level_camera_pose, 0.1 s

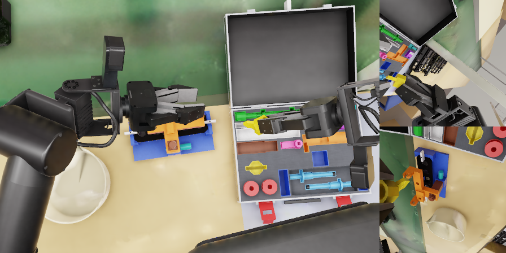R 154 660 109, -76 65 -1, -60 -71 -38, 29. L 8 636 144, 96 25 11, 24 -61 -76, 41. Camera 904, 0 99 15, 100 0 0
R538665277424565499440429462029 L502659286596525511524439424041

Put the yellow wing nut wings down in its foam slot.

R539671272433574499435440453000 L500658288591540508530446421041
